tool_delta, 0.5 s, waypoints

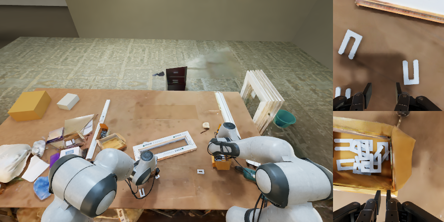R 390 1029 518, 3 100 -5, -2 -5 -100, 14. L -86 1109 379, 1 100 0, 87 -1 49, 44. Camera 1151, 2 73 69, 100 -2 0

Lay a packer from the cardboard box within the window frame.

R553459499497496500499 L521550507500500491499
